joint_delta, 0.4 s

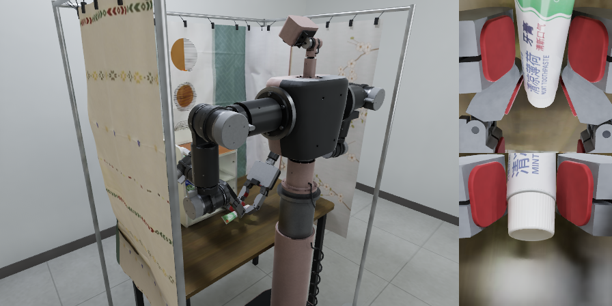R joints -85 95 91 -78 36 86 -99, 302 5 52, -3 67 -75, 100 5 1, 23. L joints -92 -92 -89 94 -32 -94 83, 299 45 60, 1 -56 -83, 100 1 0, 25. Camera -596 848 805, 72 -60 -34, -64 -77 0

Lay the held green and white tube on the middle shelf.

R501502499501498500500499 L498505497515495484495537
